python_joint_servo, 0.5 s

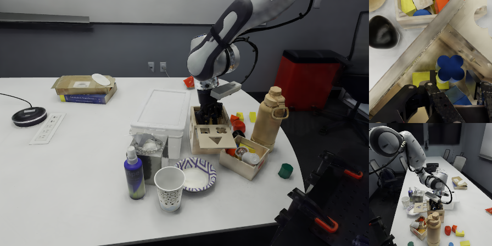R joints -8 54 1 -93 -2 131 -7, 587 -68 84, -29 3 -96, -1 100 3, 45. Camera 166 518 592, 58 -59 -56, -70 -71 3
arm.servo_j([-0.138, 0.942, 0.025, -1.620, -0.037, 2.279, -0.126])
arm.gripper.move(0.045)

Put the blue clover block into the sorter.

arm.servo_j([-0.128, 0.940, 0.015, -1.628, -0.058, 2.297, -0.112])
